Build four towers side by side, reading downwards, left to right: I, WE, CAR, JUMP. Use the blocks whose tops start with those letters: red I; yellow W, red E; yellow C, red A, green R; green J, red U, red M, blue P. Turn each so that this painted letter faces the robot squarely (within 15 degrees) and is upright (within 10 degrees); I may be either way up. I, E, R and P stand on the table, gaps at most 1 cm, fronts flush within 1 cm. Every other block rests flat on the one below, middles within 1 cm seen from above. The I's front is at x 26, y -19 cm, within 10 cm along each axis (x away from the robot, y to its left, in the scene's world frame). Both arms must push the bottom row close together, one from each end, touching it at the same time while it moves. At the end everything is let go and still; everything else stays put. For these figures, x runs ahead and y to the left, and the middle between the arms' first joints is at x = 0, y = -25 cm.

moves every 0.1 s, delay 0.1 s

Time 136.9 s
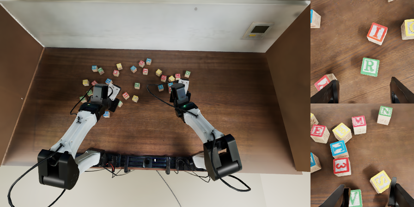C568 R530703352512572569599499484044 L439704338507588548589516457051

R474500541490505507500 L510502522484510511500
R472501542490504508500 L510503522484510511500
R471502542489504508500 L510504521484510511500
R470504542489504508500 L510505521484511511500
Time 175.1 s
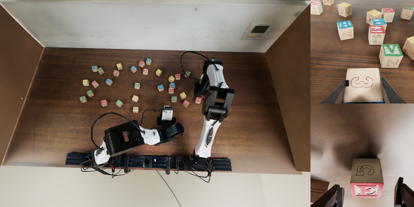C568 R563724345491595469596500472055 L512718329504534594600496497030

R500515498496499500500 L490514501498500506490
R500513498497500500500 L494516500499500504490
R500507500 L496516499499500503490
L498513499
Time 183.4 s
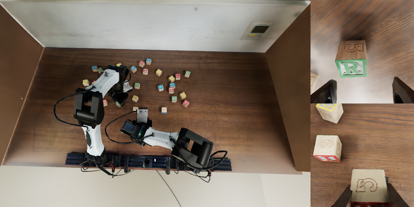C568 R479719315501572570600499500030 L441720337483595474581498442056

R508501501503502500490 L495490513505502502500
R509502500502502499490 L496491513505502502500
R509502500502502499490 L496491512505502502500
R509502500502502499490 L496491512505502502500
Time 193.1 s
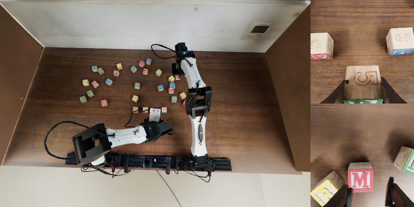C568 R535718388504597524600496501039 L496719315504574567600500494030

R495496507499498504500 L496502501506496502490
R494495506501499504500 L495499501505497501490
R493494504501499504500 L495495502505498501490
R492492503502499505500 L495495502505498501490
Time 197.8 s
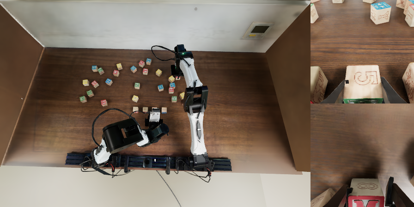C568 R534727389500598519600499504039 L495727329502536593600502497030

L501502501
L501502501
L501502501
L501502501
L501502500
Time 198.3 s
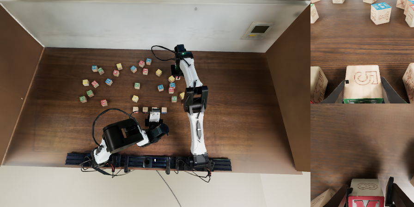C568 R534727390500598519600499504039 L495727329502535594600502497030

L501502500
L502502500
L502502500
L501502500
L501502500
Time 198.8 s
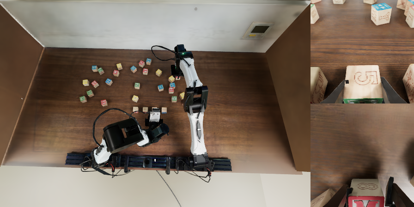C568 R534727390500598519600499504039 L495727329501535594600502498030

L501502500
R500499500500500500481 L501502500499501500515
R500500500500500500481 L501502500499501500515
R500500500500500500490 L501501499499501500510
R500500500500500500491 L502496499
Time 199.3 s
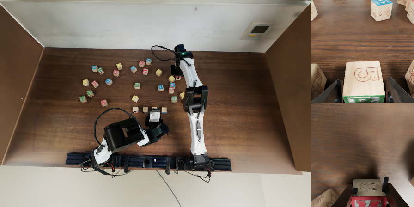C568 R534727390500598519600499504030 L494728329502536593600503497044

R500499500500500500491 L502496499
L502496499
R500490500501500501490 L502485500
R500479500503500501490 L502474500
R499464500505500501490 L503462501502500496500
R499448500508500501490 L505452502505499492500
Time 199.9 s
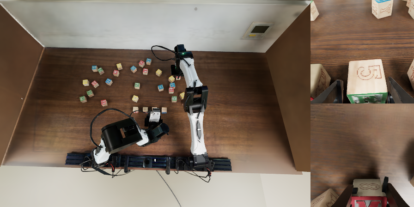C568 R534727389500598519600499504030 L494726329501539592600506496044

R509444490508501501490 L504446499505499493500
R518445480507501501490 L502445496504499494500
R517457482505501501490 L504455497505499493500
R524473478503502501490 L496464501503500494500
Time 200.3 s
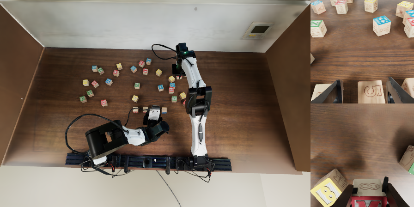C568 R536716385500597523600499504030 L493713328502538592600505496044

R527487472 L485475502500502498500
R528491465500502500490 L477478501499504500500
R529488466 L469484504496506504500
R528486468503501500490 L468491506493509508500
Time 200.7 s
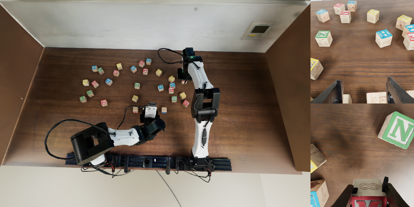C568 R544719376501598521600499501030 L487708329504541591600504494044

R528488468503501501490 L470493507492510508500
R528492468502502501490 L471494507491513509500
R527497467 L470496508490514509500
R522497471501501500490 L475496507491514508500
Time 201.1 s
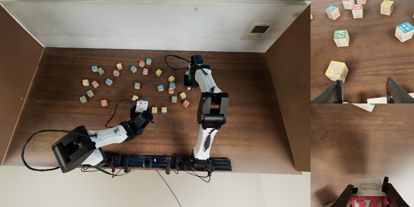C568 R553721365501598521600499498030 L474706334505551586598513487044

R517498476 L476497507491516509500
R514499482502501500490 L473499508490517510500
R511497486 L479498507492515508500
R508499490501501501490 L481495509493517507506
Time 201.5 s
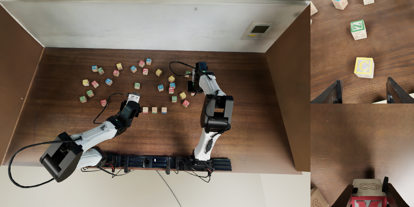C568 R558726358502598519600498497030 L462708337506563577595521476044

R504501495 L479491513493518507506
R502500497501500501490 L483485516496516506500
R502500495 L485481519497517506500
R502499494 L481483520496518507500
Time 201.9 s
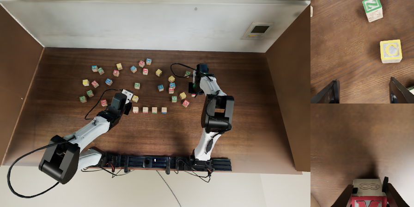C568 R558727359502598520600498498030 L452711340508574566589525462049

R502499495 L482486520497516506500
R502499495 L481490520496517507500
R502499494 L478492520494518509500
R502499495 L480491520496515508500
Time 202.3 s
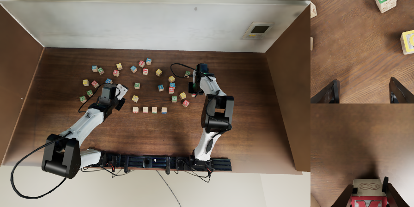C568 R558727359502598520600499498030 L441710345508582556582526449049

R501499495 L479490522497516508500
R501498496 L475492522495517509500
R501498496 L476492521496515508500
R501498496500500500527 L475492523496516509500
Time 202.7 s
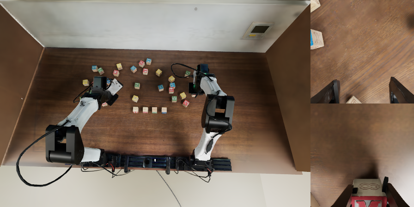C568 R558727358501598519600500497030 L432711350507589546573526437049

R501498498500500500527 L472493523495517510500
R500496501501500500516 L475493523497514509500
R500484504504500499500 L472495523496515509500
R500474504505500499500 L469495523494515510500
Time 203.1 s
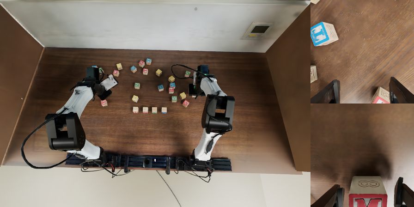C568 R559727356501598518600500497055 L423711354505594535563525426049

R500472503506500499500 L471496523496513509500
R500467505508500499500 L469497523496514510500
R500465504508500499500 L466497523494515512500
R500470502506500499500 L467497522496513512500
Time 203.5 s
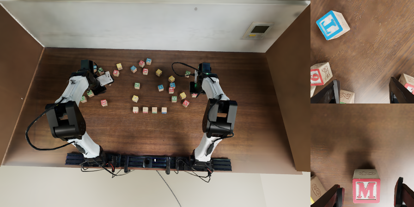C568 R559718357502597525600499497055 L413712360502597524552520417049

R500480501499500499500 L464499522495513513500
R500488500491500500500 L462499521493514514500
R501491507492500499500 L465499520495512512500
R501497513491500499500 L463501520494512513500
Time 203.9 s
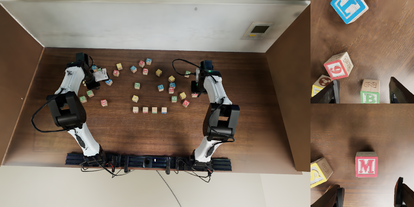C568 R558711354501598518600500497055 L403713366495598516540517410049

R501504508487500499500 L462501520492513514500
R501506509489500499500 L465501521494512513500
R501508511491500499500 L467502517494511512500
R501508509492500499500 L470501514494510511500
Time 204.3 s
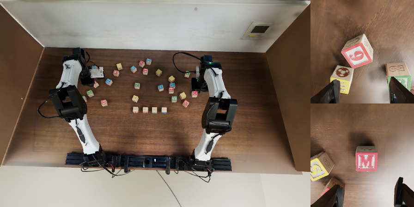C568 R558711354499600504600501497055 L394715371487599508528511405049

R501510509492500498500 L472500515495509511500
R500510508493500498500 L476501512496508510500
R501509509494499498500 L480501510497507508500
R501510508494499498500 L483500508498506507500
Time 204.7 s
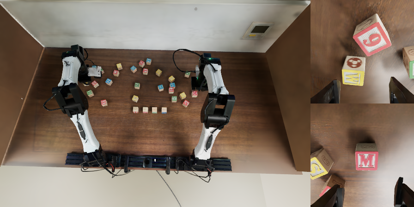C568 R558712354499600494600501497055 L388716374481598503520507402049

R501512507494499498500 L484501508498505507500
R501514506493499498500 L486502507497505507500
R501514506492499498500 L486503506497504507500
R501515507493499497500 L487503506497504507500
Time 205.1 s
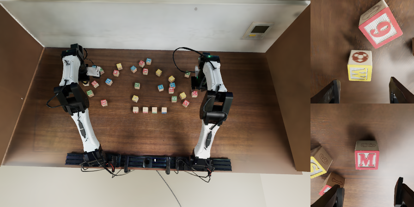C568 R558714353498599486600502497055 L385717376477597501516505401049

R501513507495499497500 L488501505498503506500
R501510506497499497500 L490499505500503505500
R500508506498499497500 L492498503500502504500
R500507507 L494498503501501503500
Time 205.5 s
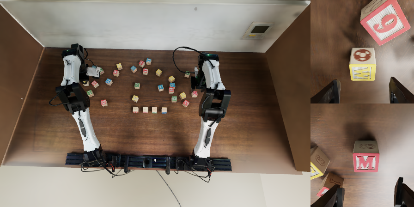C568 R559715354498598482600501497055 L384718376475597500513503401049

R500508506 L494498504501501503500
R501509506 L494498503501501503500
R500507504 L494498503501501503500
R499504503 L495499502
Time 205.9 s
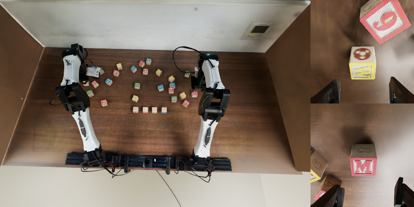C568 R560717355500598481600500497055 L383718376474597499512503401049

R498500502 L497499502
L498499503
L499499503
L500500502
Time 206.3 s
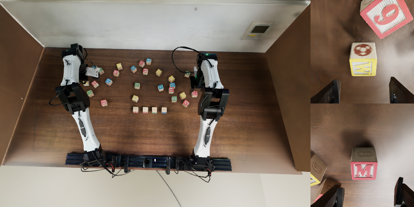C568 R559717355501598481600499498055 L382717377473596500512504401049

hold
hold
L501502499
L501502499
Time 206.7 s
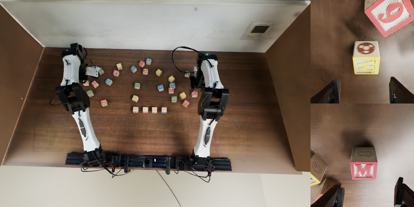C568 R559717355501598481600499498055 L382717377472596501512504401050

L501502499
L501502499
L501502499
L501502499
R498508500499500501500 L500509499498499499500
R497515500498500501500 L500516499497499499500
R497515500 L499514499
R497515499498500501500 L499510500
R498514500498500501500 L499506502500499500500
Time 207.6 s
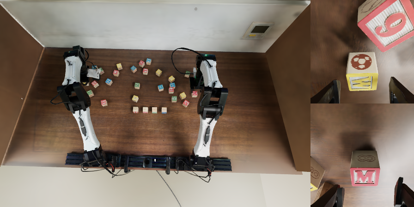C568 R559720355501598479600499498055 L382723377473596498512501401050

R498515499 L499508498
R498514499498500501500 L500508498
R498511499 L500507498498499499500
R498510499498500501500 L500508498
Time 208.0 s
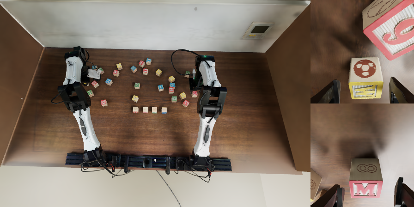C568 R559724355500597477600499498055 L382725377473596497512500401050

R498512498 L499508499
R498511499 L499503500
R498507500 L499502500
R498505500 L499504499499499500500
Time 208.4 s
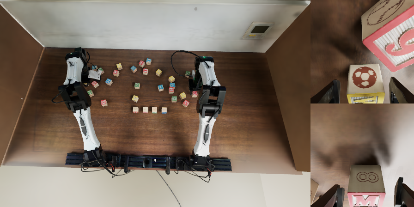C568 R559726355500597475600499498055 L382727377474596496512499401050

R498505500 L500504498
R498504499 L500502499
R498504498
R498504498 L499498500
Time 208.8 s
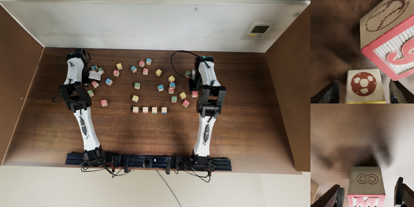C568 R559726355500597476600499498055 L382729377474596495512498401050

R498504498 L499498500
R498504497 L499498500
R499504496 L499497500
R499502497 L499498501
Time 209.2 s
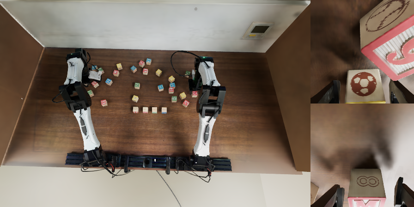C568 R559727355500597476600499498055 L382729377474596495512498401050

R499501498 L499498501
L499498501
hold
hold
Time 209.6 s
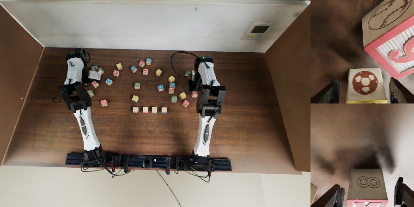C568 R559728354500597475600499498055 L382728377473596496513499401050

hold
hold
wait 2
R500499500500500500465 L500500499500500500471
R500499501500500500465 L500500499500500500471
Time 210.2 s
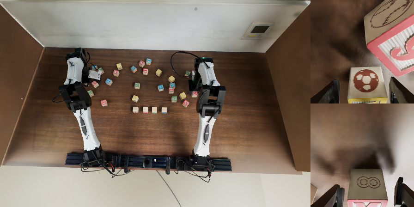C568 R559728354500597475600499498038 L382728377473596495513499401035

R500499501500500500483 L500500499500501500486
R500499501500500500491 L500500499500500500491
R500500502500500500491 L500500499499500500491
R500500502500500500491 L501500499499501499491
R501490502502500500490 L500490500501501500490
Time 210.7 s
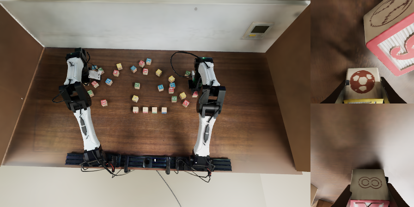C568 R559728354500597475600499498030 L382728377474596495513498401030

R500479503503500500490 L500480501503501501490
R501464503507500499490 L500465502506501501490
R501449506511500499490 L500449502508501502490
R495444495516500499490 L511446498508496502490
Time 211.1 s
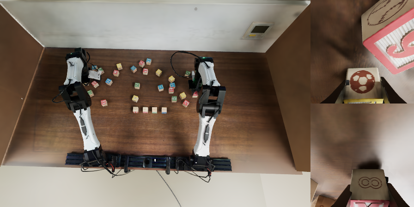C568 R559725354500597475600499498030 L382726376473596496513499401030

R489445483518500499490 L522451494507492501490
R489459480514500500490 L523466494505492501490
R484472476514501500490 L530480493503488500490
R480483472517501501490 L536486490502484500490
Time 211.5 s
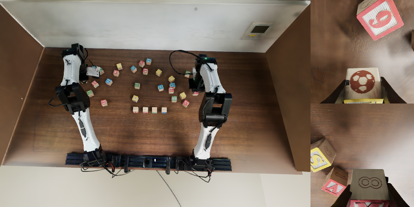C568 R555712350502600494600498499030 L386717374473596497521503402030

R479484470514501501490 L533486491502484500490
R476481471517501501490 L534483492504482501490
R474484473520502501490 L535482491505480501490
R477488472516502501490 L532483491505482500490
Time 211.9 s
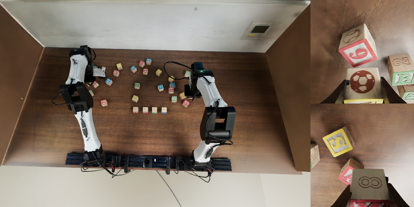C568 R546710342501599513600499500030 L395718370474596489538500407030

R477489472516503500490 L534485491505481500490
R476492473518504500490 L537487490504480499490
R480494473515504499490 L534487490504482499490
R482494474517505499490 L537488491504481499490
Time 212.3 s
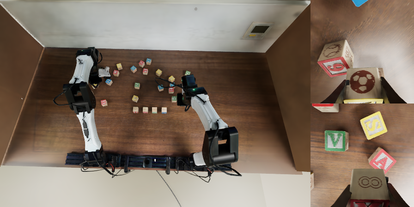C568 R534709333498595531600501502030 L403719366474595485554501416030

R482495475519506499490 L539489490505479498490
R485496476517505498490 L536488491505481498490
R485497478518506498490 L538489490505481497490
R484499479520507498490 L540490490504479497490
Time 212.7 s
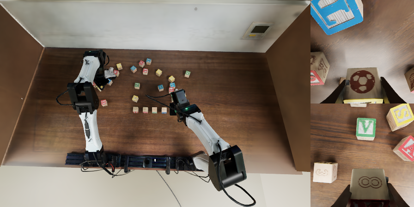C568 R524709326497587549600502504030 L412720362477595480568501427030

R488499479517508498490 L537490491504481497490
R489499481519509499490 L539492490504480497490
R486499483522510499490 L540493488504479497490
R490499484520509499490 L536492490504481497490
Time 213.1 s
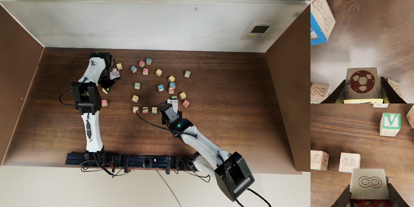C568 R513710318495577563600501506030 L421722358481595476581501441030

R495500489518510499490 L539494491505480497490
R498500495518511499490 L539495492505479497490
R499502496515510498490 L536494493505481497490
R508502499510509497490 L532495494504484497490
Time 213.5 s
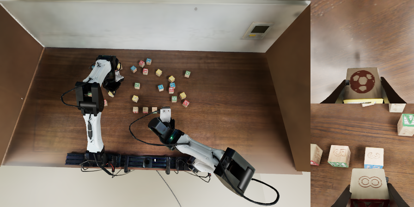C568 R506712314496567574600501504030 L430725354485595473590502457030

R513497503507508498490 L527496495504486497490
R513495504506506499490 L524496496504488497490
R510496503505505499490 L522494497504491497490
R510497502504504499490 L518493499504494497490
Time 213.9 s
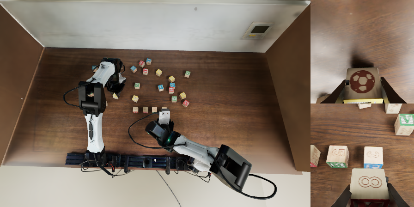C568 R507712314499564576600500500030 L435728352488595471595502468030

R509497502504504499490 L514494501504497497490
R507497501503503499490 L512496501503499497490
R504496502 L512499501502500497490
R502497501 L512502500501500497490
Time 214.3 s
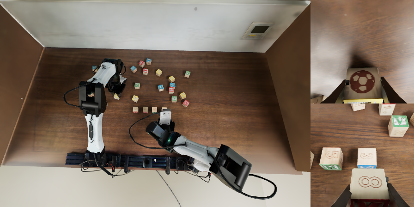C568 R509712314503562578600499497030 L435728352489595472596502471030

R501498500 L512502501501500497490
L512502500501500497490
L512502501501500497490
L512502501501500497490
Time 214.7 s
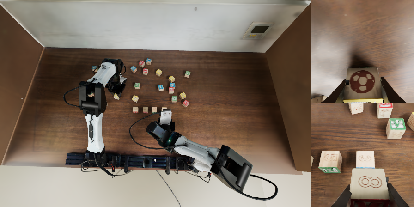C568 R509711314503562579600499497030 L435728352489595472596502471030

L512502501501500497490
L512502501501500497490
L511502500501500497490
L511502500501500497490
L511502500501501497490
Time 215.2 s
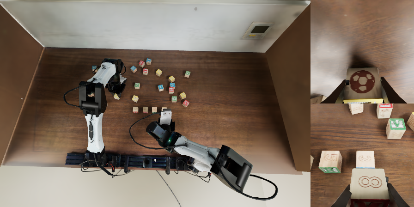C568 R509711314503562579600499497030 L436728352489595472596503471030

L510502500501501497490
L510502499500500497490
L509502499500500497490
L508502498
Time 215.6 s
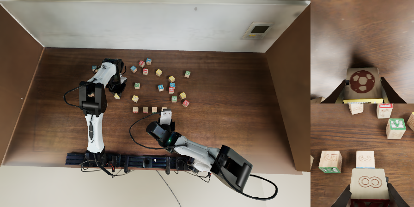C568 R509711314503562579600499497030 L436728353489596473596502471030

L508502498
L508502498
L507502498
L507502498
L507502498
L507502498
L507502498
L507502498
L507502498
L507502498
L506502498500501498527
L506502498499501498527
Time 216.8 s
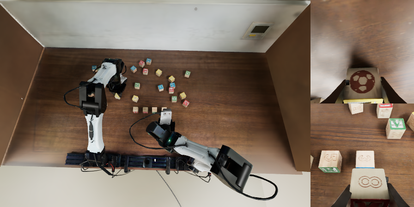C568 R509711314503562579600499497030 L437729354491596474596501471040

L504488496500501499516
L497477498502500500500
L494475500504500501500
L494469502506500501500
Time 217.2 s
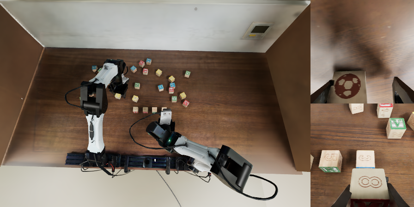C568 R509712314503562578600499497030 L440728352493596473596499471056

L494467503507500501500
L494468502506500501500
L494472501505500501500
L493475501505500501500
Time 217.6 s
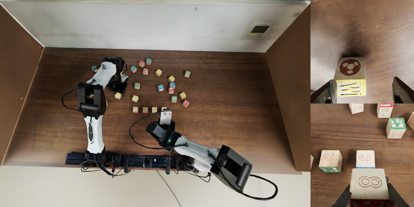C568 R509712314503562578600499497030 L440723353494597477596499470056

L493476501505500501500
L493475501505500501500
L493477500504500502500
L493480500508500504500
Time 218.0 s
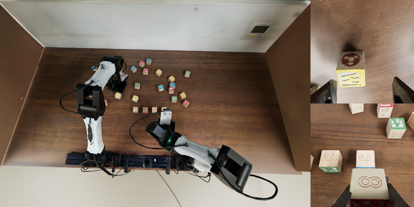C568 R509712314503562578600499497030 L440720353495598479596499471056

L492483500512501506500
L492484501515502508500
L490484501515502510500
L488485501511519510500
